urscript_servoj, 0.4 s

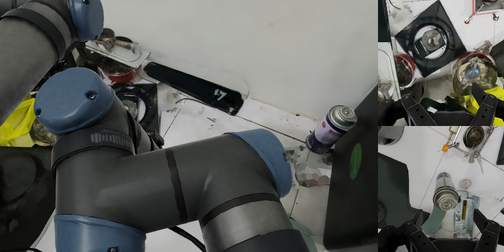R joints 128 -98 111 -100 -101 -77, 272 114 237, 9 -18 -98, 91 42 0, 87. L joints 106 -86 101 -105 -90 111, 450 472 221, 0 0 -100, -100 9 0, 87. Camera 149 -7 766, 44 21 -87, 42 -91 -1
servoj([2.2378, -1.7149, 1.9408, -1.7477, -1.7672, -1.3468]) # right
rq_move(2) # right
servoj([1.8534, -1.5053, 1.7609, -1.8291, -1.5733, 1.9297]) # left
rq_move(2) # left

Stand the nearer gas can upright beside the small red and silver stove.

halt
